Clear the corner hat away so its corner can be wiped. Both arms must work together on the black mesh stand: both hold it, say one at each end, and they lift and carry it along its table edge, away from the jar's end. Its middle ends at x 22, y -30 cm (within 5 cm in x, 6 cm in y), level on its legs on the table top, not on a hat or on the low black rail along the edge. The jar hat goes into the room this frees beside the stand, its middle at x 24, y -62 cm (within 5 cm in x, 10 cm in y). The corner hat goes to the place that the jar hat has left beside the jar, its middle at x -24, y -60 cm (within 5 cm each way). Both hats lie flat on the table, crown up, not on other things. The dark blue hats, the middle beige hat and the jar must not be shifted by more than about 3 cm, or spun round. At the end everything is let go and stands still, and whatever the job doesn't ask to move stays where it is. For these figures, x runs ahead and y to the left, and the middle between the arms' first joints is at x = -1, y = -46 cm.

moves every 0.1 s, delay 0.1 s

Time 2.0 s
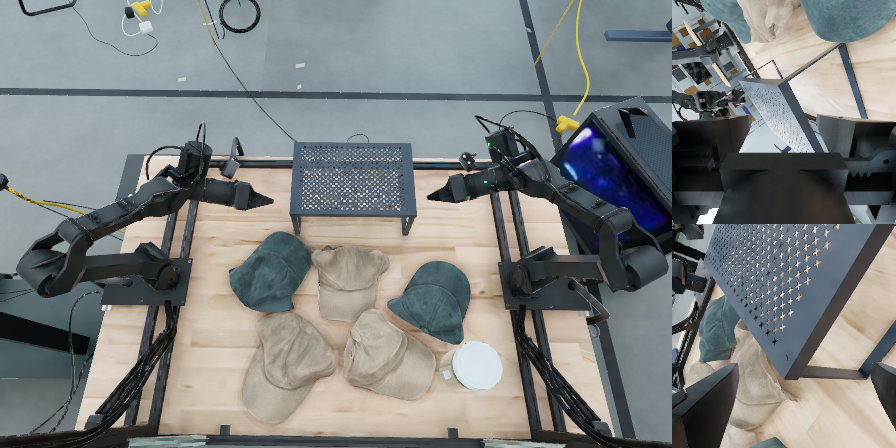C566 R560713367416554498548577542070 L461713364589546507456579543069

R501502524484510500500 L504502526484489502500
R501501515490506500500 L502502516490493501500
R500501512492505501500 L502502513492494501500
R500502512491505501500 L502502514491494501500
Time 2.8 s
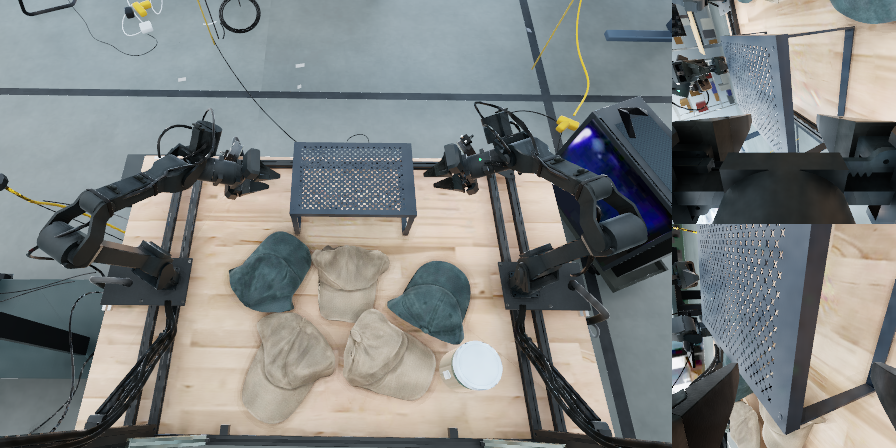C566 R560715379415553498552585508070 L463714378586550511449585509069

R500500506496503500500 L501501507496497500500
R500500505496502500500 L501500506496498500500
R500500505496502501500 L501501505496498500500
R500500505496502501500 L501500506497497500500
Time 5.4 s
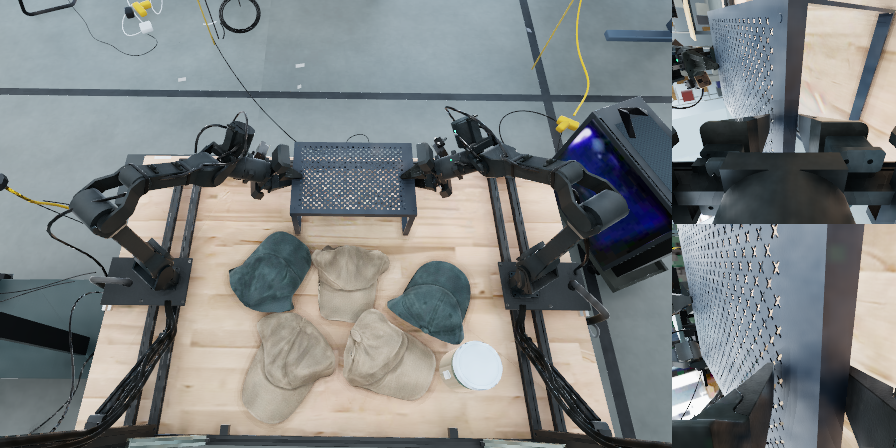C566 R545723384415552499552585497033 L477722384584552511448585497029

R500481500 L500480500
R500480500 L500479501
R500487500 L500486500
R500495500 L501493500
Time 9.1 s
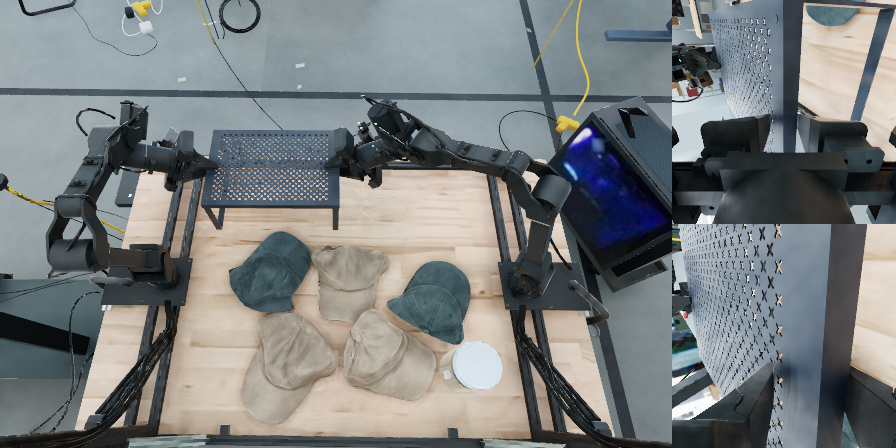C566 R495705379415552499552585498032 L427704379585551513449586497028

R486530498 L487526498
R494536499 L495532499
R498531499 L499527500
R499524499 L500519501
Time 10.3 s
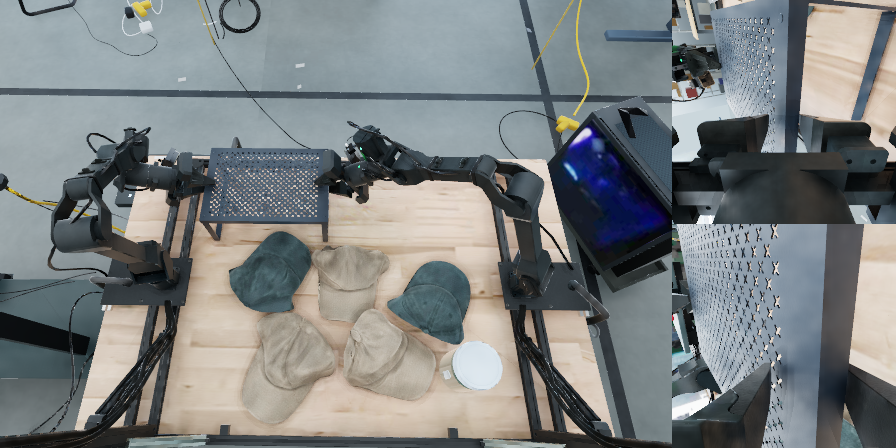C566 R490723378415552498552585498046 L422722379586550513450586498042

R501504500500500499512 L500501499499500500516
hold
hold
hold
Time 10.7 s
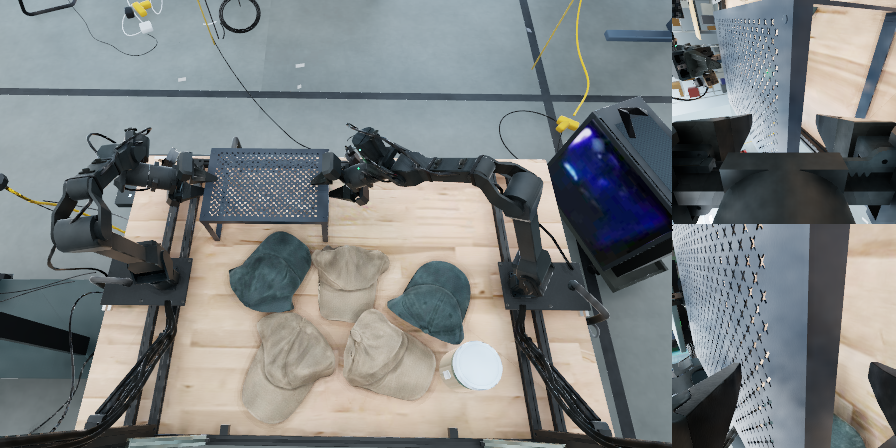C566 R490724378415553498553585498067 L422722379586550513450587498067

hold
R506498500 L494497498
R511493500 L489494498
R514487500 L487486497
R513481500 L488480497
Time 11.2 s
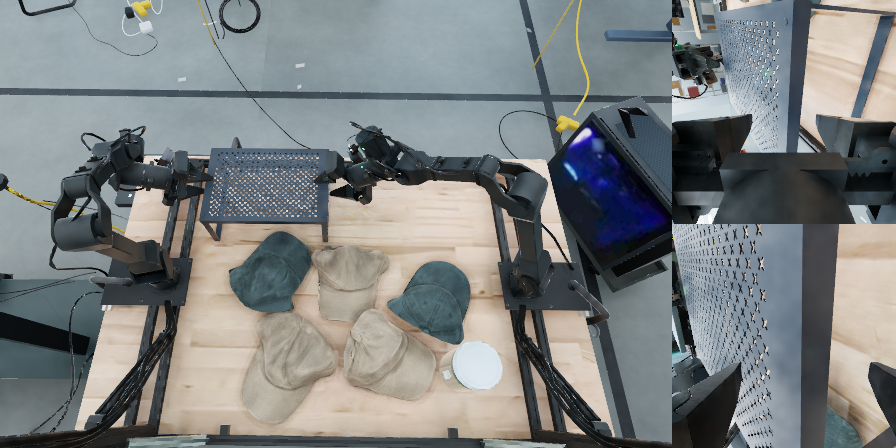C566 R493723378415553498553585498067 L420720378586550513450587498067

R508481500 L492480499
R503481500 L497482499
R501490500 L500490500
R500497500 L500496500
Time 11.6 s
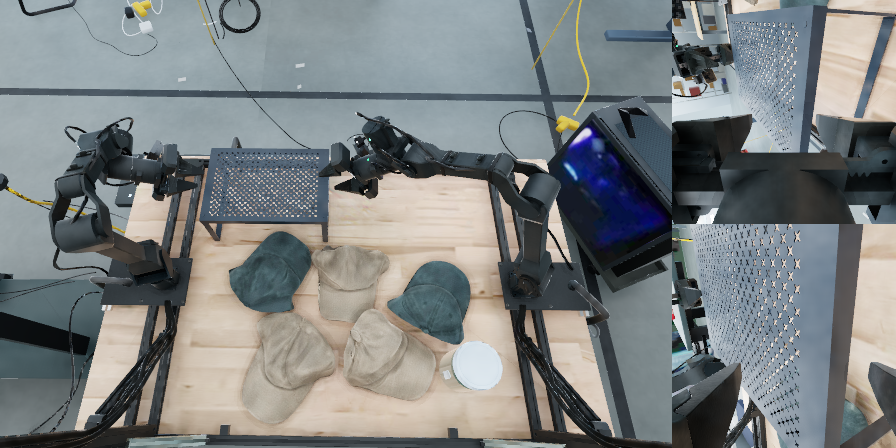C566 R495715378415553498553585497067 L417712378586550513450587498067

hold
hold
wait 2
L508495494496503503500
L516490488493507506500
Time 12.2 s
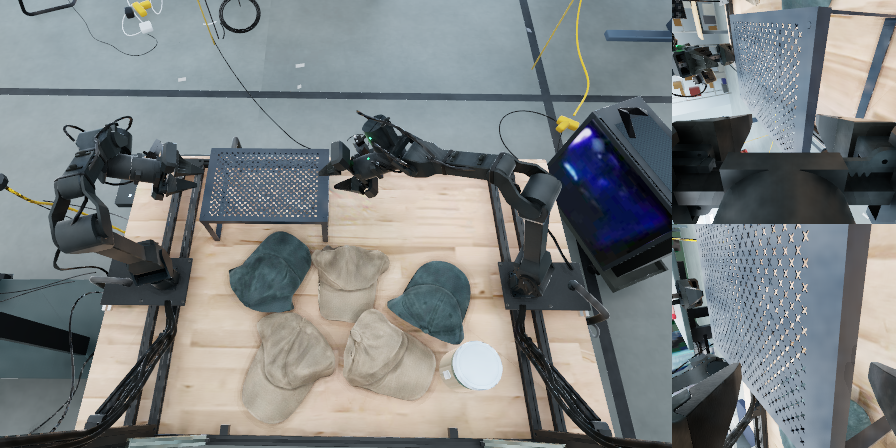C566 R495715378415553498553585498067 L417712378586550512450586498067

L523486483492509509493
L526485481491510511493
L519490487494508508495
R502501496499500499500 L519495486495507508494
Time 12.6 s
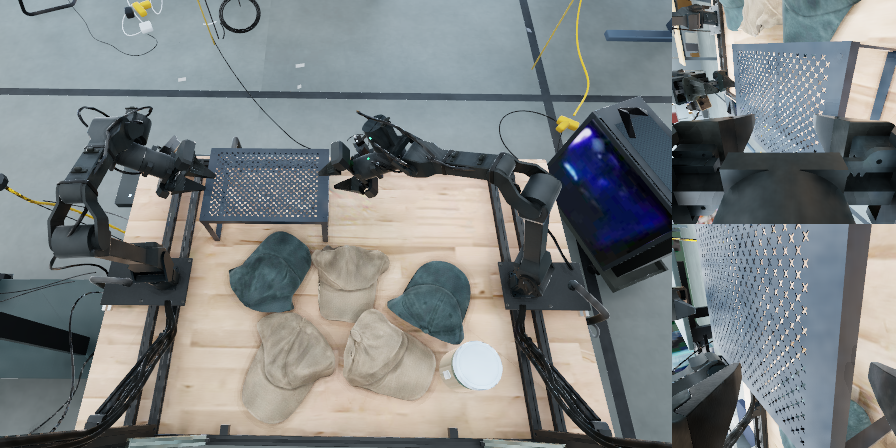C566 R495714378415553498553585498067 L426707371579561495439579495062

R503502491497500497500 L525497482494508510494
R503503493497500497500 L522497484495507509500
R504503490497500496491 L522499485497506509493
R506504488496500494491 L526501482497507511493
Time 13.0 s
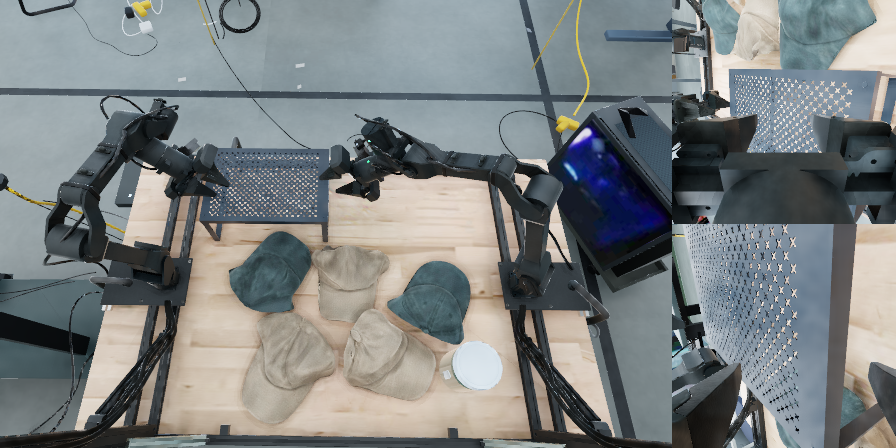C566 R497715375417556496556582495065 L435706365569570482428570498054

R507504485495500494494 L529501480497507511500
R507505485495500494492 L527503480498505510493
R507504485495500494493 L528504480500505510494
R507505484496500493500 L529504479500505510500
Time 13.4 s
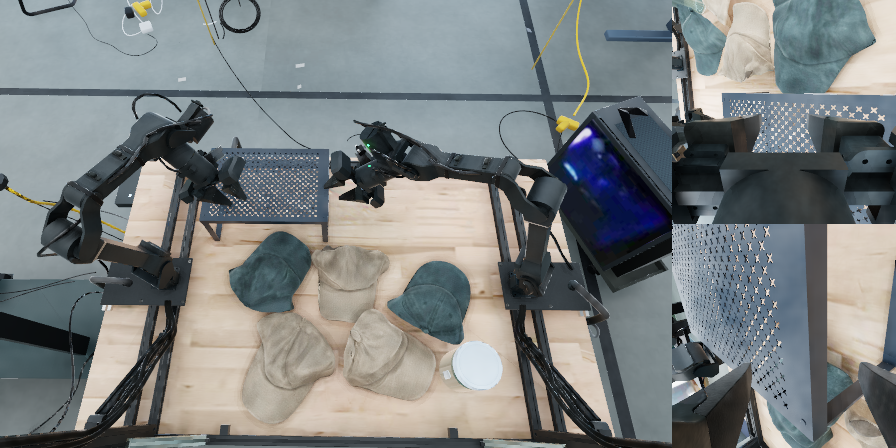C566 R499717370422562493563577490055 L446707357557578475419559502046

R505503490497500495500 L520502486500504507500
R504502490497500495493 L519503485501503506494
R505503487496500494493 L523504481502503506494
R507504484496500494495 L529505476502503507500
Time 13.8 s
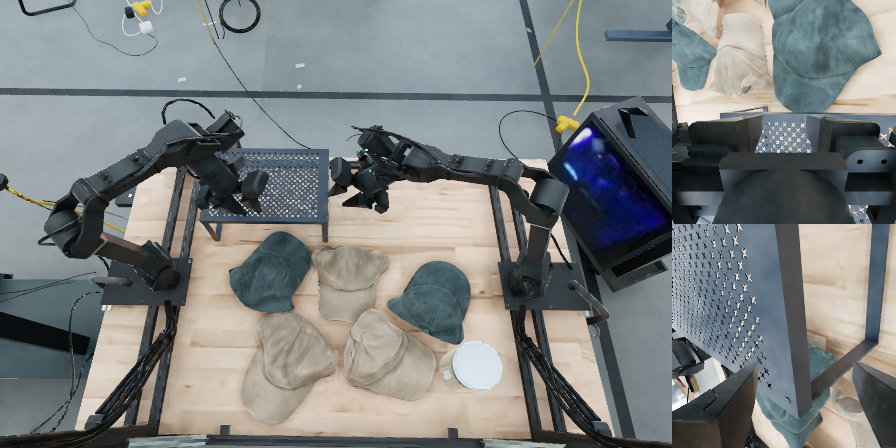C566 R501718365427568490569572487048 L455708350546584473414550508041

R504503489498500496500 L519504485501502505500
R505503490498500495492 L518504484502501505494
R506503487497500494493 L522504480503502505494
R507504484497501493500 L527505474503502505500
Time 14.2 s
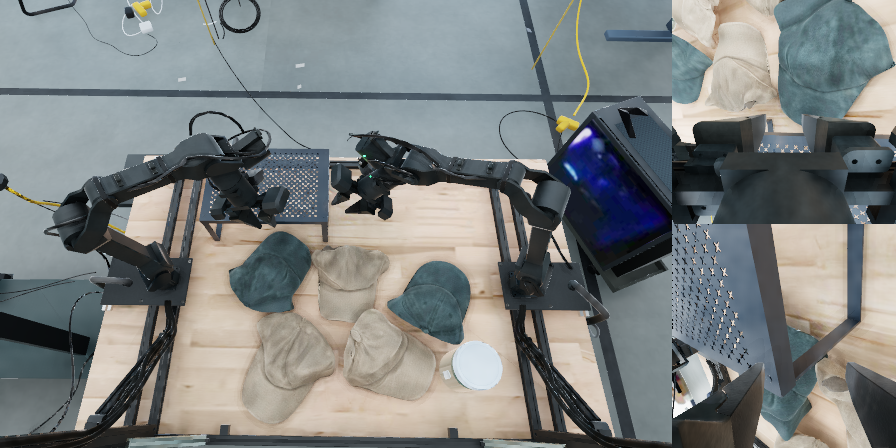C566 R503719360432573487574566485041 L463710343539588474410543512036

R505501489498501495500 L518504484502501503500
R505503490498500495492 L517505482502501503495
R506503489498500494492 L521505479503501503495
R507504484497500493495 L525505473504502503500
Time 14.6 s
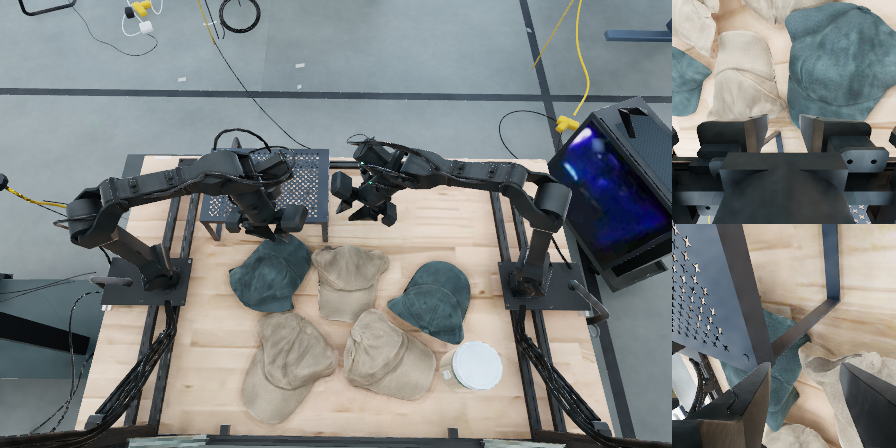C566 R506720355438577485579559483034 L472712335533591476409537516031

R505503489498500495500 L517504483502501502500
R504502489498500495493 L516504482502501502495
R506503487499500494493 L519504476503501502495
R507504484498500492495 L523505470504501502500
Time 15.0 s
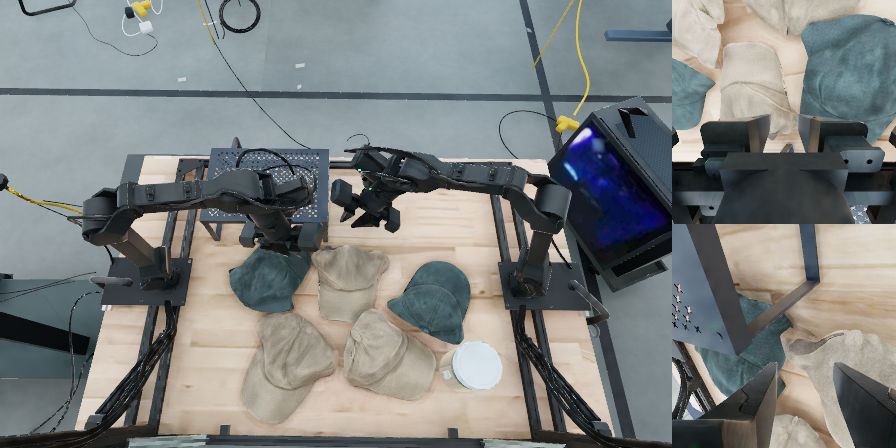C566 R508721350445582482583552481028 L479714326529593479408533519027

R505504490498501494500 L516504481
R505503490499501495492 L515504480502500500500
R506505486499500494493 L517505475503500500500
R508505484499500492495 L520506468504501500500
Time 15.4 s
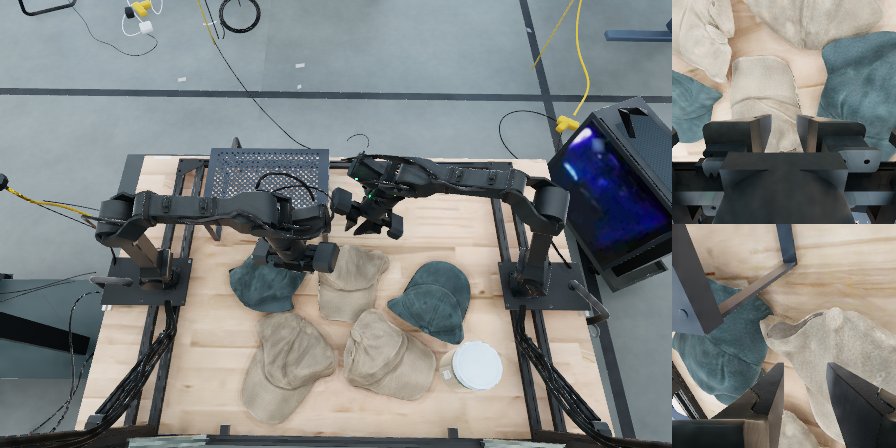C566 R510722345452586481587545480020 L487716317528595483407531522025

R505503490499500494500 L513505480
R505504490499500494493 L513503479502501499494
R506504487499500494493 L516505475503500499494
R507504484500500493500 L518505467503500498500
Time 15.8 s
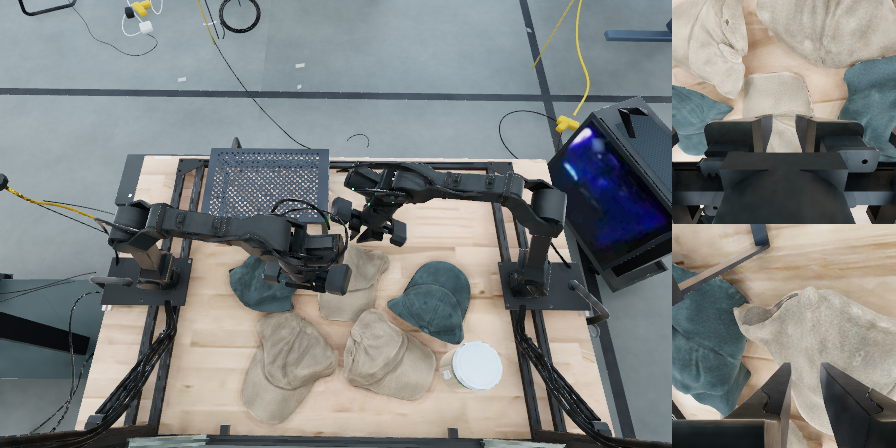C566 R513723340460589480591537480014 L493718307528595487408530524022

R505504489500501494500 L511504478
R505503489500500494500 L511505478501500499500
R507504487500500493500 L513506473502500499500
R508505485500500492500 L515506466502501498500
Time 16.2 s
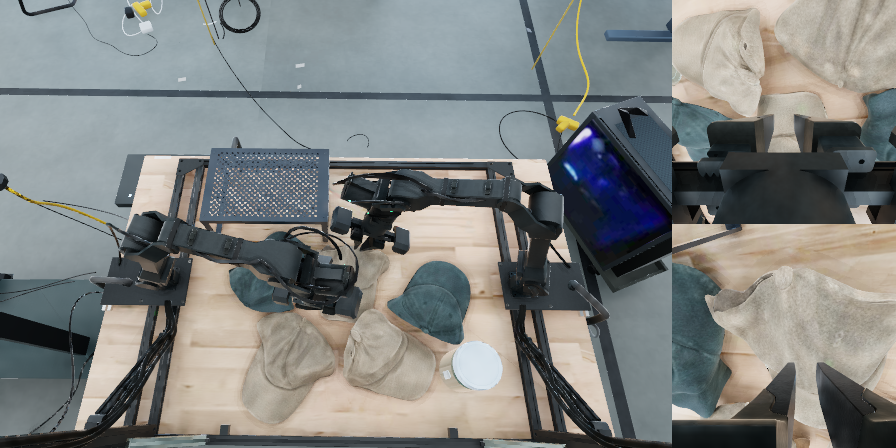C566 R515725335467592480594529480011 L498720297529595490408531525020

R505503489500500495500 L510504477
R505504490500500495500 L509503477501500498500
R507504487501500493500 L510505471501500497500
R508505484501500492500 L512506465501500497500
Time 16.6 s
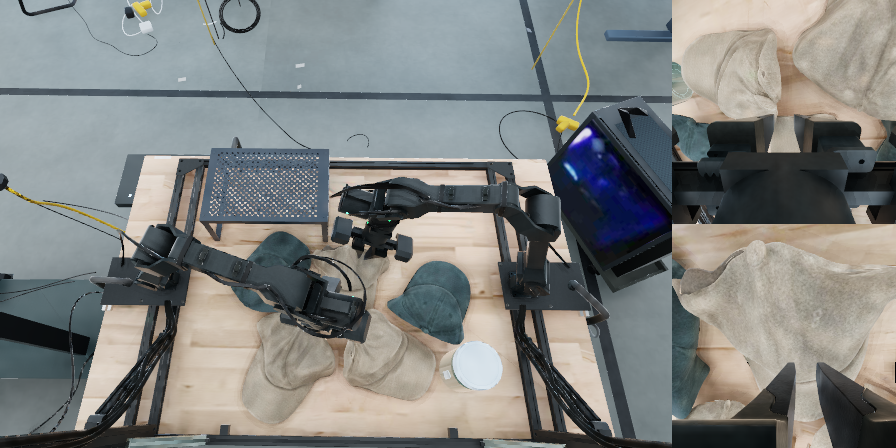C566 R517726330475595480596521481011 L503722286532594492409533526020

R505502489501501495500 L507505476
R505503489501500494500 L507503477501499497500
R505504486501500493500 L508505471500500496500
R508505484501500492500 L509506463500500496500
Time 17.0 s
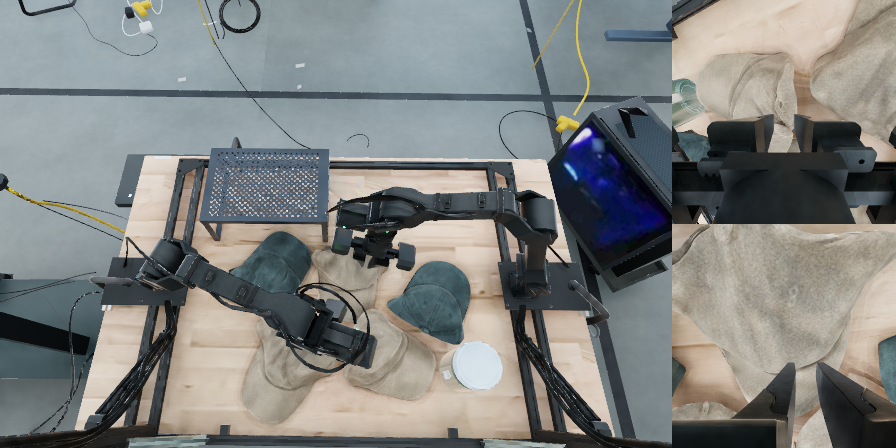C566 R520727325484597482597513481011 L506725275535593493411536527020

R507504490501500494500 L506504476
R505502490501500495500 L504504476499500497500
R506503487502499494500 L505506470499500496500
R508505483502499492500 L505507462499500496500
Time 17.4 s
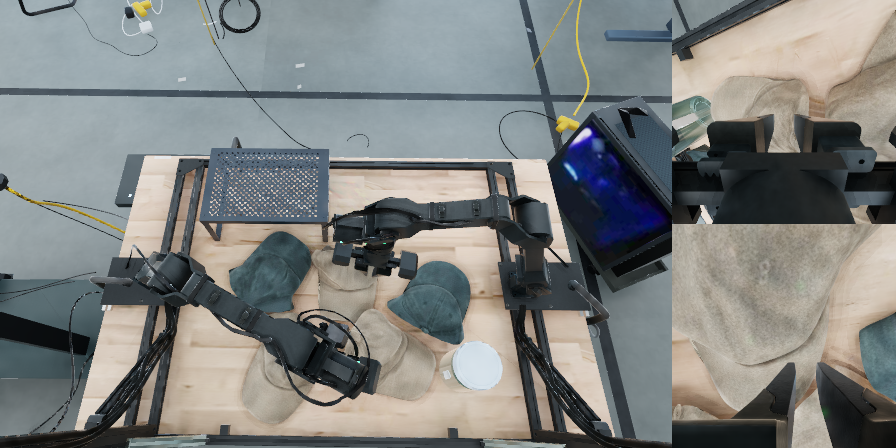C566 R522728320492598484598505482011 L509727264540592493412540527020

R505503489502500495500 L503504474
R505503491502500495500 L502505477499500498500
R505503491502500495500 L502506475498500497500
R504503490502500495500 L501506474498500497500
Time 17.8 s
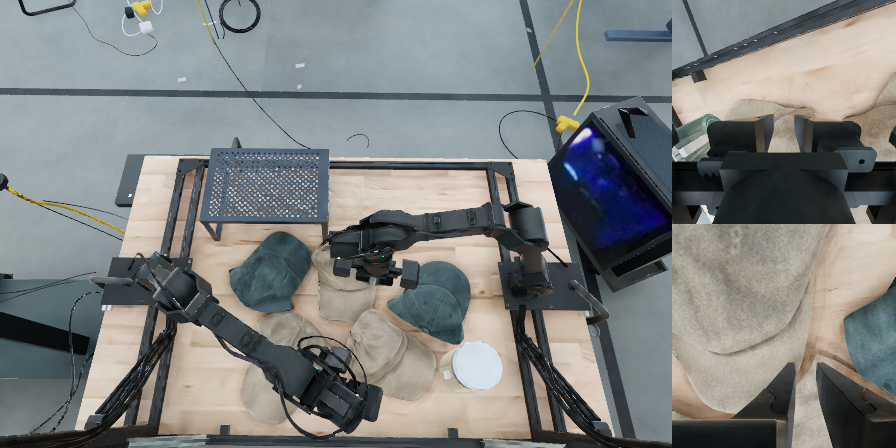C566 R524729315499599486598498482011 L510729253543590492414544527020

R504502491502500496500 L501504478498500497500
R503502494501500497500 L502504485
R503502495 L500503487
R502502495501499498500 L500501489499500499500
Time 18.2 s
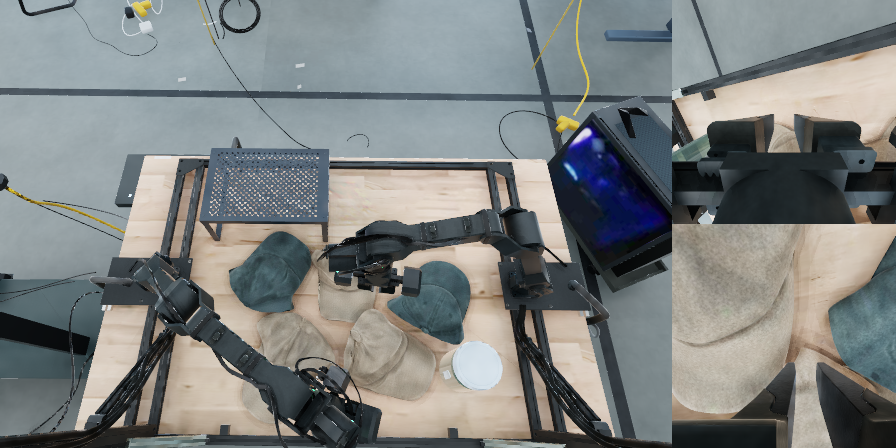C566 R526730312505599489598493483011 L511731244546588490416547526020

R502502497 L500502491
R502501498 L500502493500500499500
R502501498501500498500 L500502494
R502501498 L500501494
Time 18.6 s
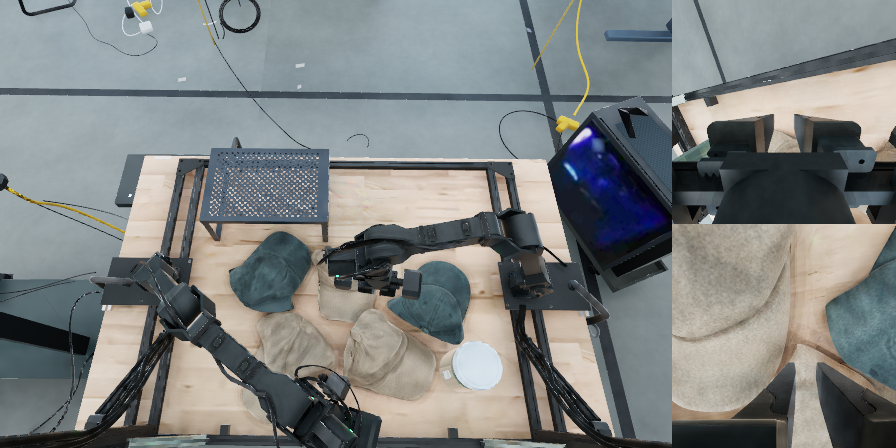C566 R526730310506599489598492483011 L511732241547587490416548526020

R501501498 L500501494499500499500
R501501498 L500501495
R501501498 L500501495
L500500497
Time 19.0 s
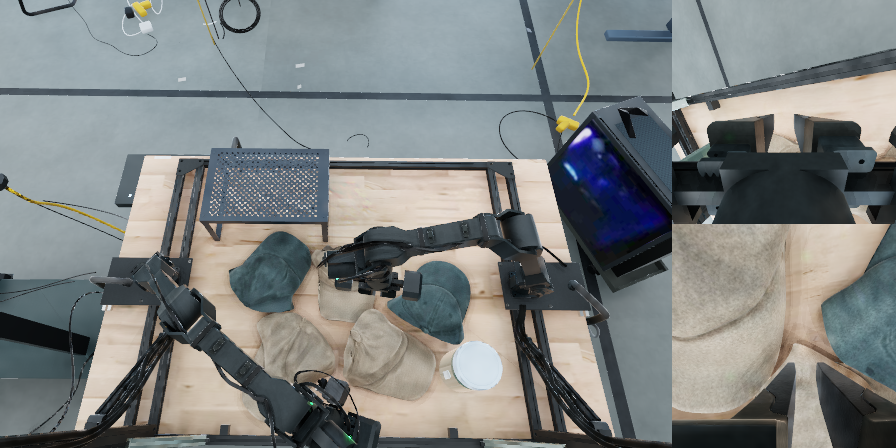C566 R527731310508599490598491483011 L511732239548587489417549526020

hold
hold
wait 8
R501510500500503500500
R502520499500505500500
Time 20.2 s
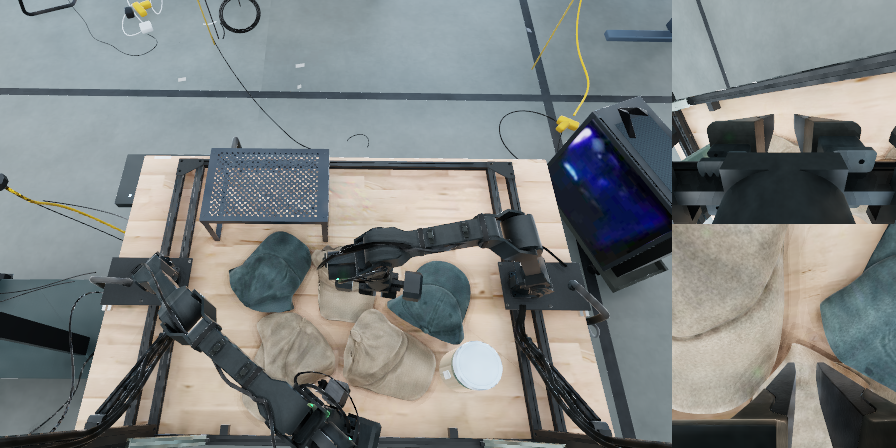C566 R527731310508599490598491483011 L511732239548587490417549526020

R503528498500506500500
R503532498501507501500
R502528499500505501500
R500522499500503501500
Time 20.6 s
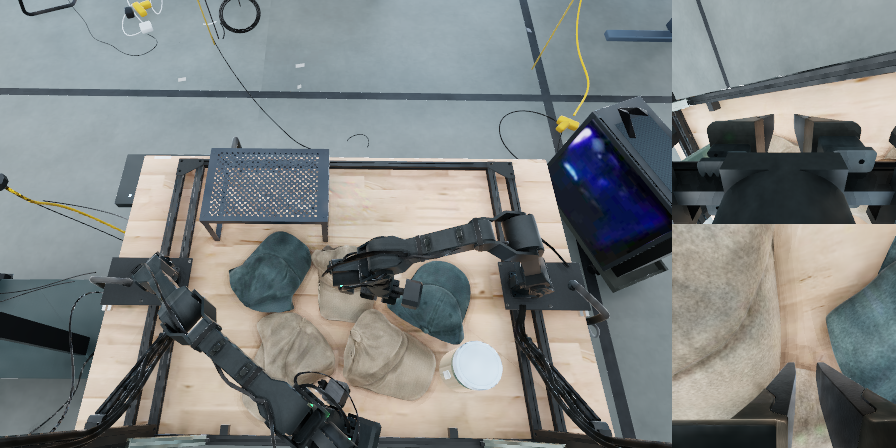C566 R528742309506599490596492474011 L511732238548587490417549526020

R499513496
R500510492
R498504487
R497502485
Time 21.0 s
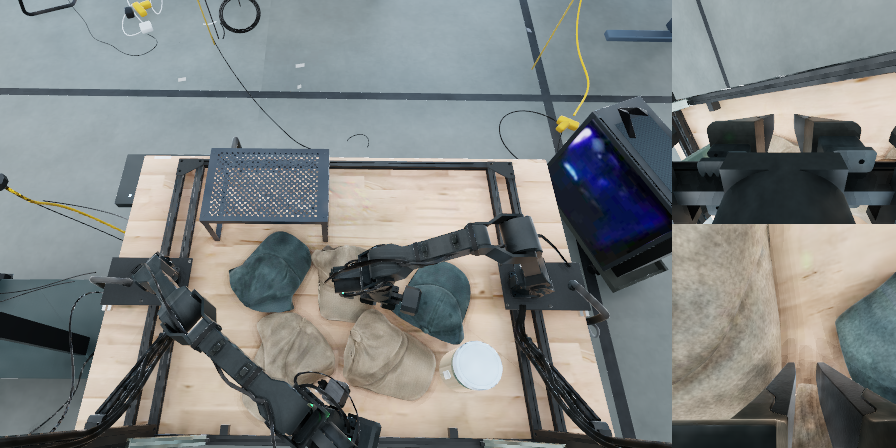C566 R528747307505599490596492473011 L511732238548587490417549526020

R495500482
R495499483
R493500483
R492501483
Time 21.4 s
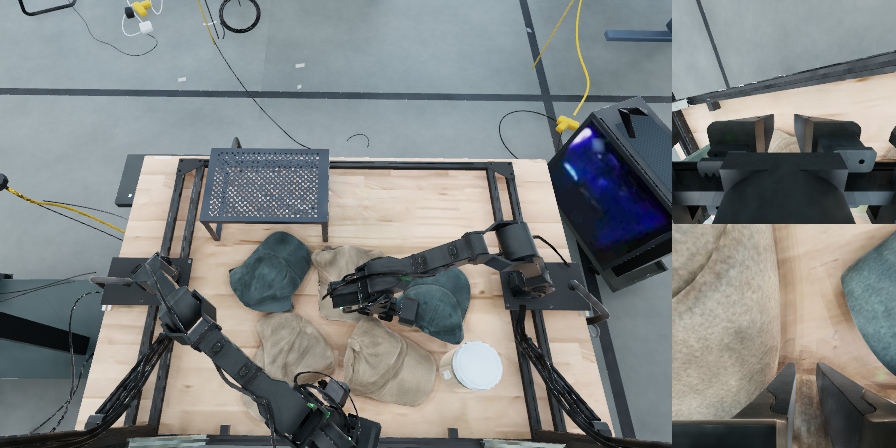C566 R526747300505599491596493473011 L511732238548587490417549526020

R491501484
R491501485
R494500491
R495500492
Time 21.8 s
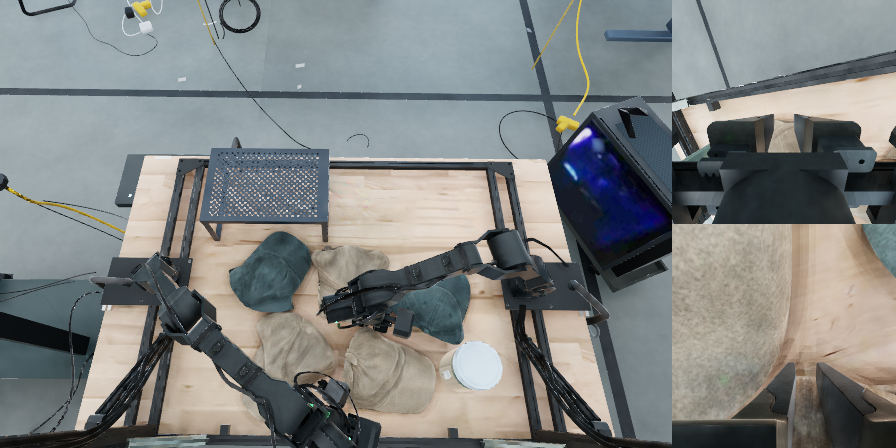C566 R523748294505599491596493473011 L511732238548587490417549526020

R495501493
R494500492
R497501494
R499500496
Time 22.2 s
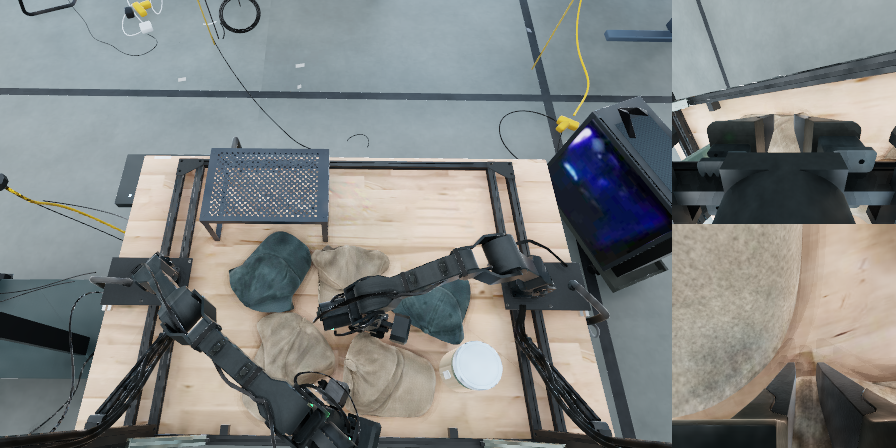C566 R521748292505599491596493473011 L511732238548587490417549526020

hold
R501500501500500501509
R502501501500501502509
R505502501500501502506
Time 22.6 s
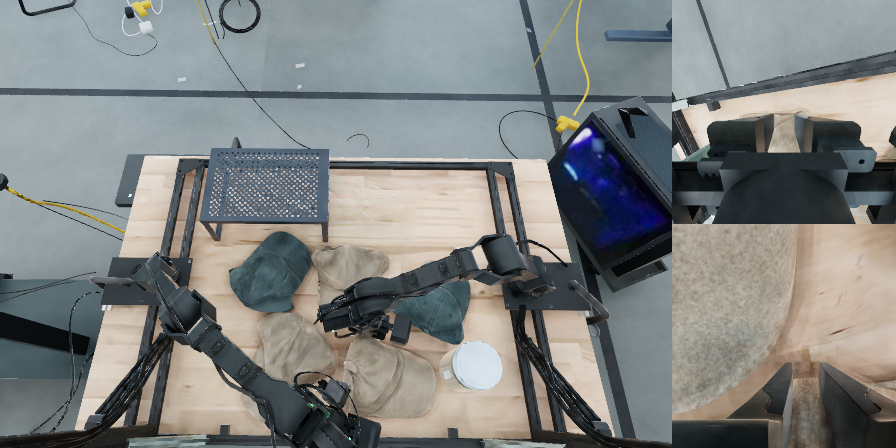C566 R522748291505599491596493472016 L511732238548587490417549526020

R504501502500501503500
R504501502500501503500
R502501501
hold
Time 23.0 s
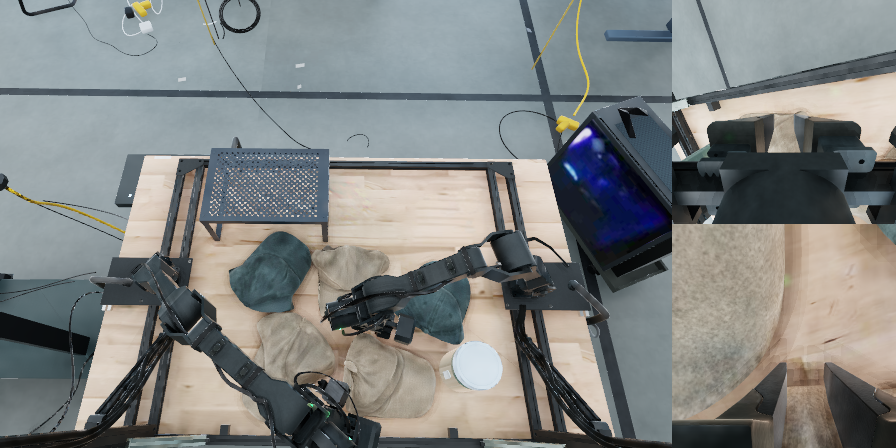C566 R524749292501600491596496471019 L511732238548587490417549526020

hold
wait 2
L500509501501499499500
L500518502503499499500
L499527503504499498500
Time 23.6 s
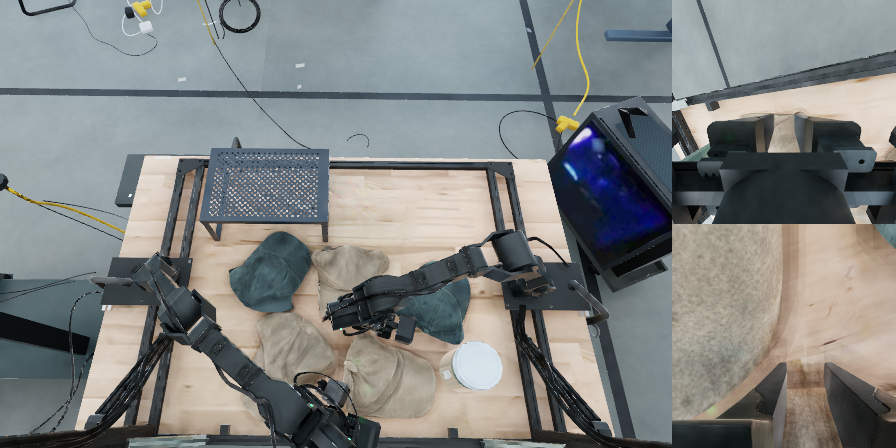C566 R524749292501600491596497471019 L511734239549587491417550526020

L499529504505498498500
L499520503504498499500
L499514502
L500514502
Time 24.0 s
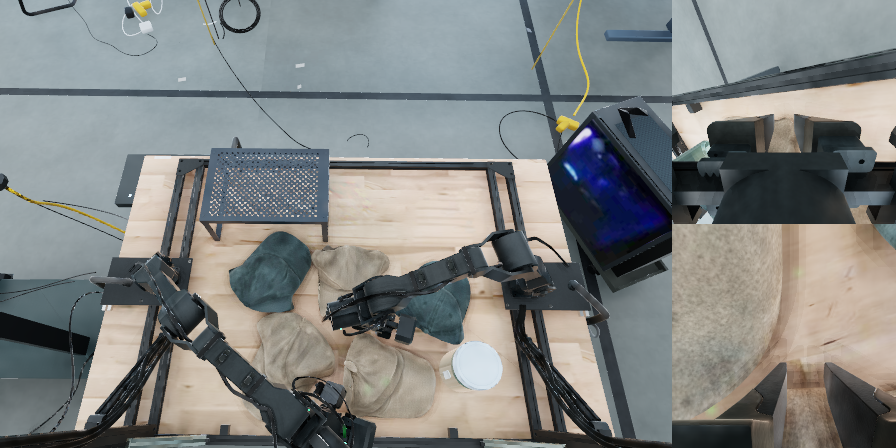C566 R524749292501600491596497471019 L510744240551586496417550527020

L500512501
L501507503
L501506505
R500500498500501500500 L502505508
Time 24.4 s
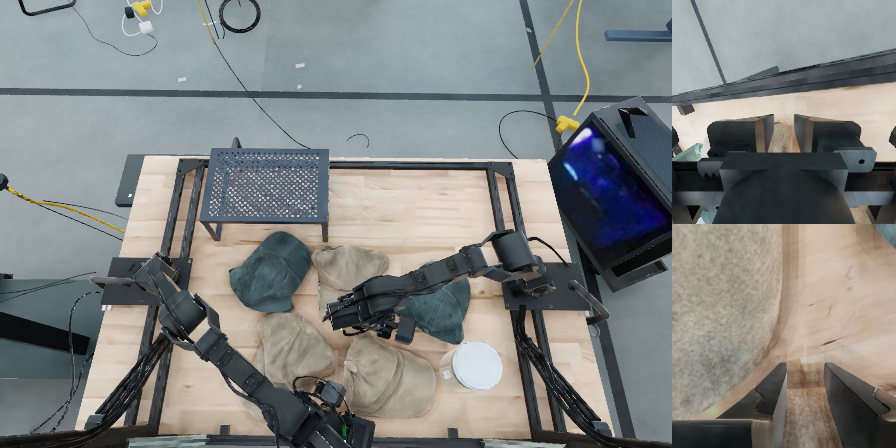C566 R524749292501600491596497471019 L510748241551586496417550526020

R498500496 L502502508
R498500496500502500500 L503498507
R498500498 L501499505
R499500498 L500500504
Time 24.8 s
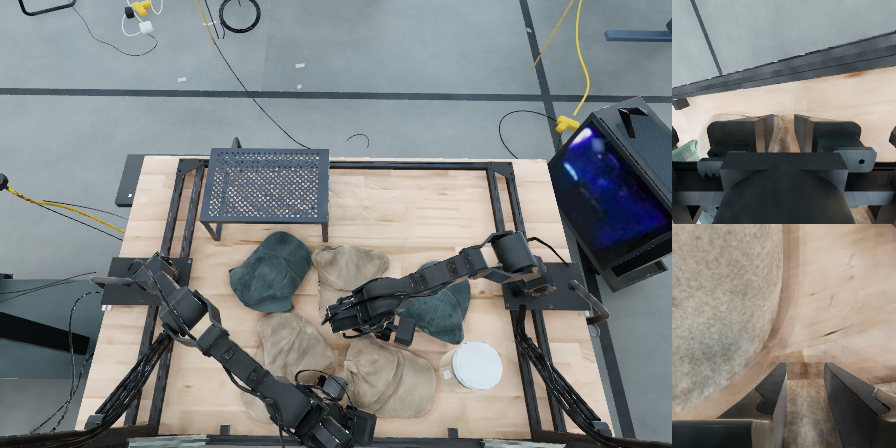C566 R523749291500600491595497469019 L511749244551586497417550526020

R500500497 L501500504
R499500496 L501500505
R500501496 L502499505
R499500496 L501498505
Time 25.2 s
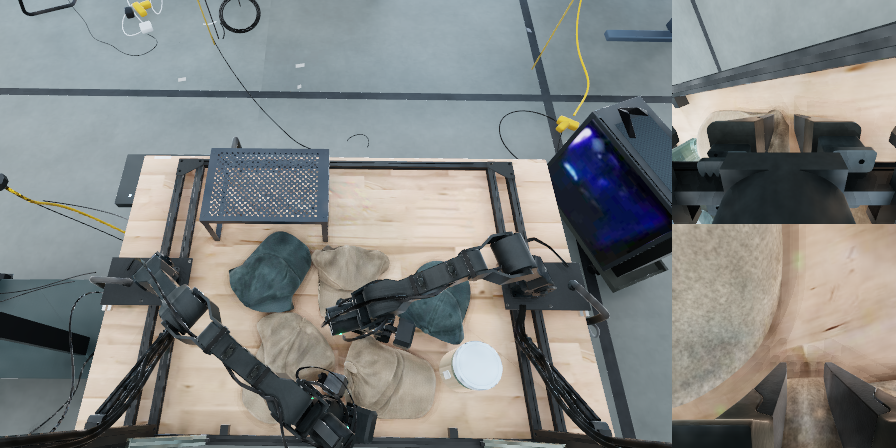C566 R523749290500600492595498469020 L512749245551586496417550526020

R500500497 L501500504
L501500503
L501500504
L501500504
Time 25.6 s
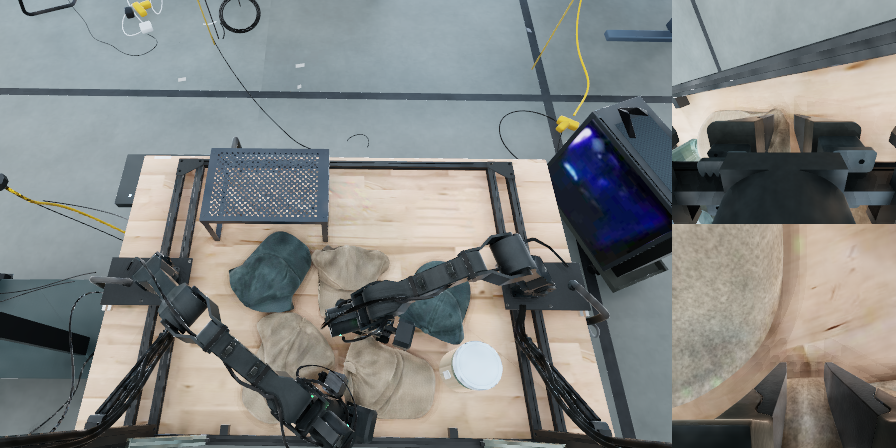C566 R523749290500600492595498468020 L511748245550586495417550527020

R500500498 L501500503
R500501498 L502500504
L501500503
L501500503
R500500497 L502500505
R499500495 L502500507
R497492495 L499493507
R495484497 L496485507
